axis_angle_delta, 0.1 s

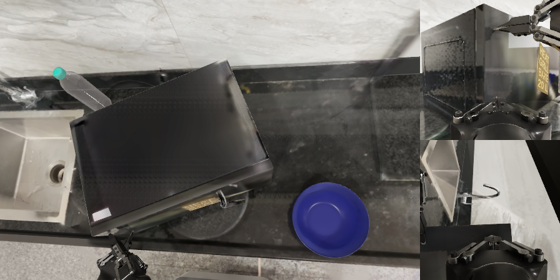R 432 163 209, 75 66 0, 1 -1 100, 0. L 434 165 88, 91 -41 0, -41 -91 1, 0. Camera 476 -193 885, 27 18 -95, 5 -98 -17

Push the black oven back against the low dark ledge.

right position: 1.3 0.1 -0.1; rotation: -0.35 -0.41 -0.84 1.1
left position: 0.2 0.5 0.1; rotation: 0.31 -0.09 0.95 0.2
